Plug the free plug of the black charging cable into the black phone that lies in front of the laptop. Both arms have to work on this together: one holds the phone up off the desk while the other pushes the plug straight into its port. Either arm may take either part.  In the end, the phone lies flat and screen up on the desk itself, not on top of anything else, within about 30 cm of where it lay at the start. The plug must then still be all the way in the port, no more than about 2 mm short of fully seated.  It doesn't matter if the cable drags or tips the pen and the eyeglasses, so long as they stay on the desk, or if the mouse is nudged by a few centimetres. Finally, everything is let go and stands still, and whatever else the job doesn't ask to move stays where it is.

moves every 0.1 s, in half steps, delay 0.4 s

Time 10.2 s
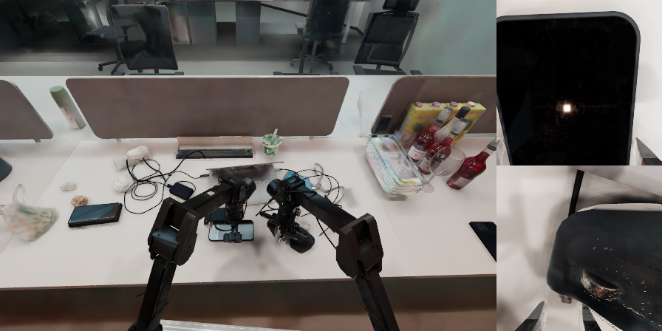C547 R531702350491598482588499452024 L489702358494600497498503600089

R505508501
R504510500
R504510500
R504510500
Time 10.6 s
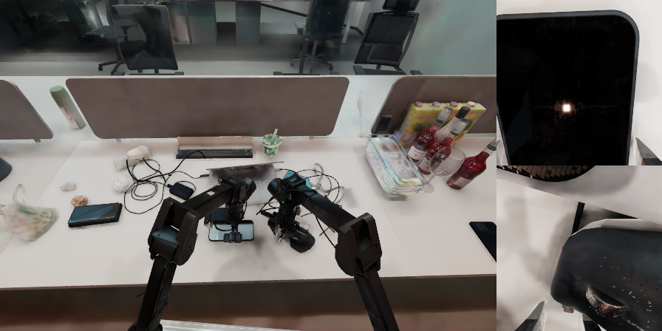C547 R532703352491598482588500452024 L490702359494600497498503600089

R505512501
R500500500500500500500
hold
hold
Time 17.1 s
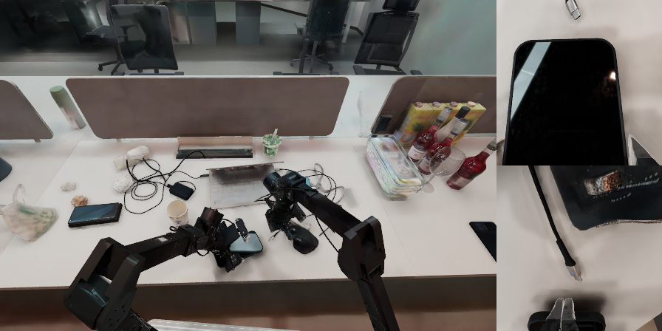C547 R524696354484598490541498409000 L496697339551584521541498409082

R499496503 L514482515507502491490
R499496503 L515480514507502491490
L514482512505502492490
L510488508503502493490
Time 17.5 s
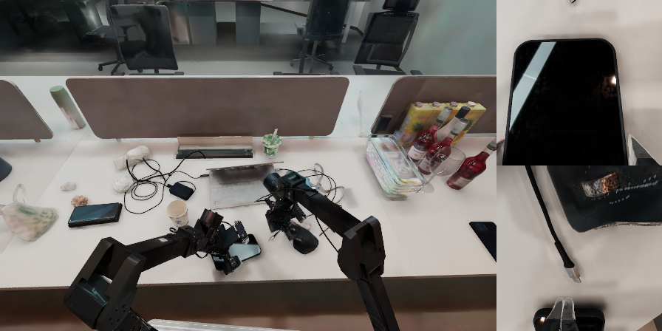C547 R525696354484598490540497409000 L494699338548586519542497409082

L507494503
L503496501
hold
hold
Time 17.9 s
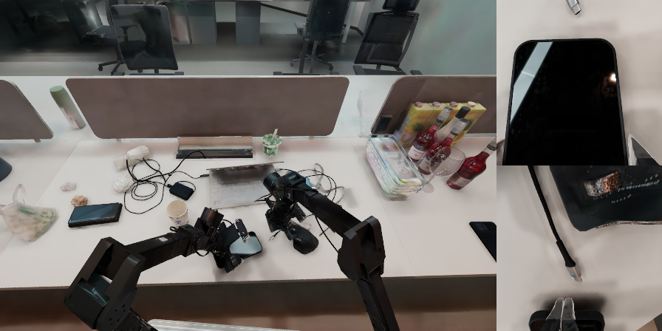C547 R525696354484598490540498409000 L495698339550584521541498409082

R500502496500486500524
R500502493500472500524
R499504491501464502518
R497506488501460502500
R497506488501460502500
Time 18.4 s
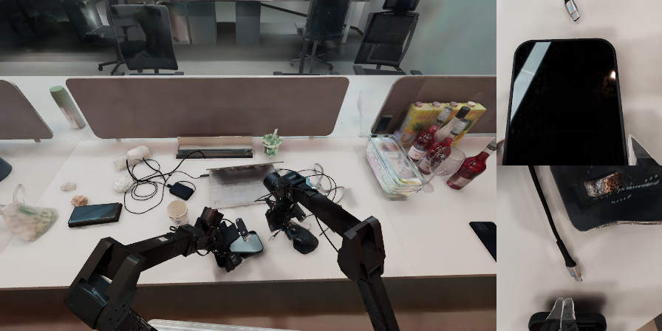C547 R525696354484598490541498409003 L496697339551583520541497409082

R497506488500458500500
R499502491500472500500
R499502494500486500500
hold
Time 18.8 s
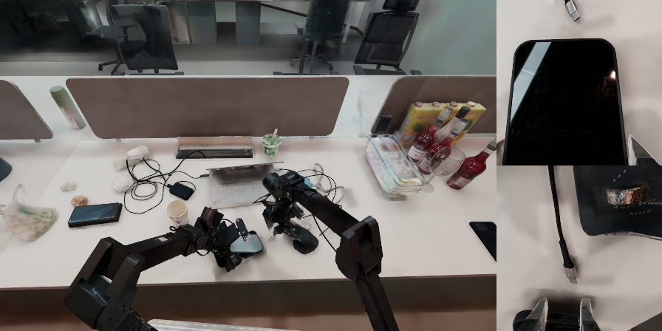C547 R525696353485598488558499419024 L496697339551583520541497409082

hold
hold
R499506498
R500512500
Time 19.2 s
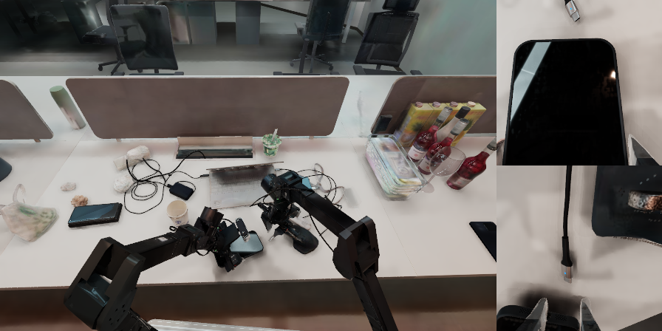C547 R524697352486598485569499428024 L496697339551583521541497409082

R501512502
R501512502
R501516502
R501512502
R503512505502498499500
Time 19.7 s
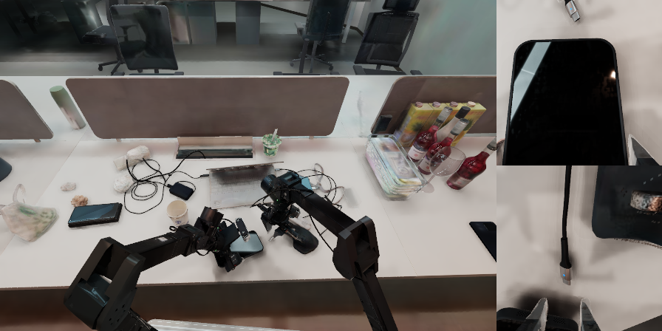C547 R524698352486598485570499428024 L496697339551583521541497409082

R503516505
R502514503
R506512506
R510510508
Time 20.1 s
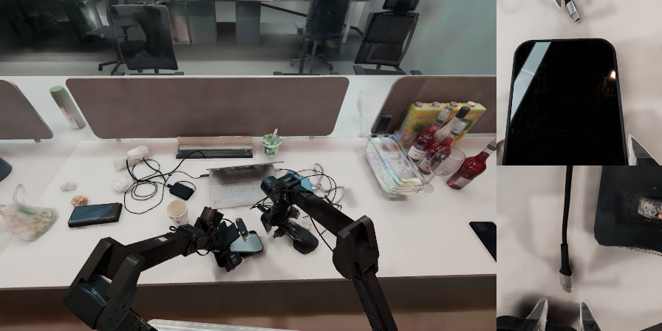C547 R524699352486598485570499429024 L496697339551583521541497409082

R509510507
R510510508
R512508512
R508508509
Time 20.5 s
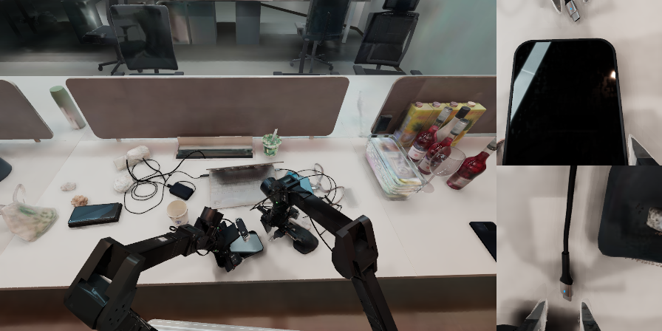C547 R524701352487598485571499429024 L496697339551583521541497409082

R503506505
R498506501
R498508501
R499512498
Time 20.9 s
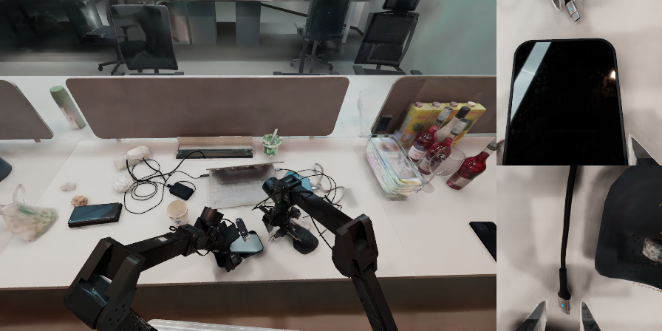C547 R526703354487598485570499429024 L496697339551583521541497409082

R499512498
R499512498
R498512501
R500500500
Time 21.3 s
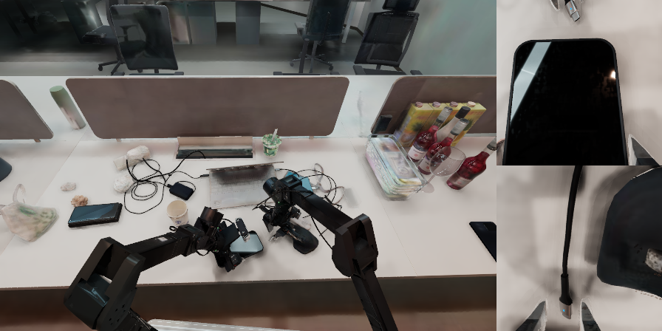C547 R526704354487598486570499429024 L496697339551583521541497409082

hold
hold
hold
R500500500500500500476
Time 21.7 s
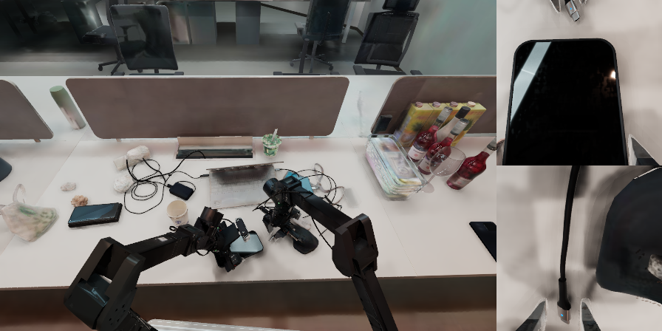C547 R526704354487598485570499429024 L496697339551583521541497409082

R500500500500500500476
R502500499500500500488
R502500499500500500491
R502500499500500500491
R502500499500500500491
R500480500
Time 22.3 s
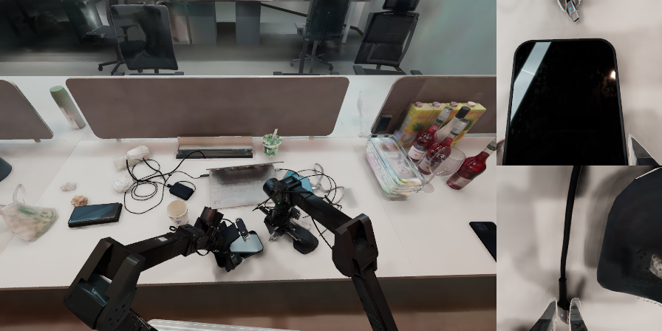C547 R526704354487598486570499429010 L496697339551583521541497409082

R500464500501502502491
R499466503
R498476504512512509491
R496480505521520515491
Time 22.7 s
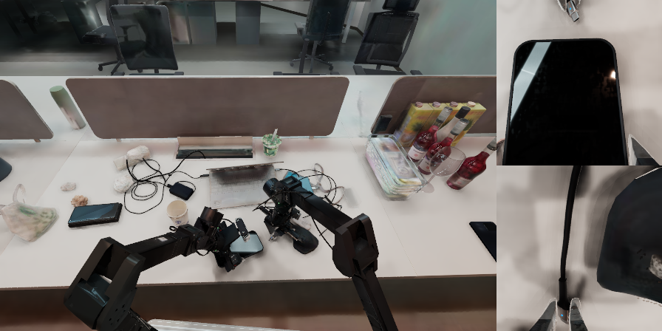C547 R526704354487598486570499429010 L496697339551583521541497409082

R492480514528526520491
R489480521531528524491
R491482520531528524491
R488480519531528524491
